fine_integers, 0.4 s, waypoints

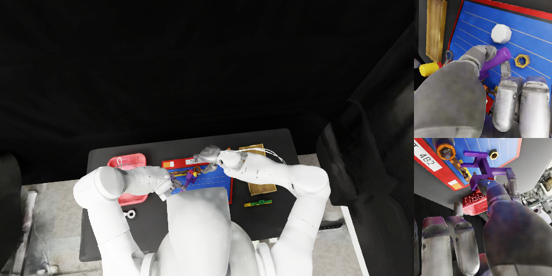R 444 0 178, -5 33 -94, -91 -41 -10, 42, tips -53 -69 198, -49 -120 198, -26 -77 96, -8 -80 90, 10 -87 79. L 353 93 100, -42 -63 -66, 38 54 -75, 14, tips -44 84 190, -44 108 192, -25 79 99, -6 81 93, 14 87 83. Camera 62 -8 1295, 43 -3 -90, -9 -100 -1
44413,-4,17780,-24196,15382,3215,4188,-5277,-6863,19813,-4899,-12004,19793,-2648,-7710,9562,-835,-8029,9041,982,-8661,7909,35313,9327,9961,-7942,-25441,11631,1449,-4375,8402,19023,-4365,10790,19195,-2472,7930,9867,-551,8101,9311,1382,8677,8349

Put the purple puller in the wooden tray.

44581,-1326,22536,-18028,16328,5589,6215,-5614,-6106,19917,-5308,-12950,19895,-2648,-7710,9562,-836,-8029,9041,982,-8661,7909,37724,4169,19216,-5607,-23956,16638,0,-4413,8331,19069,-4351,10751,19178,-2472,7930,9867,-551,8100,9312,1382,8677,8349
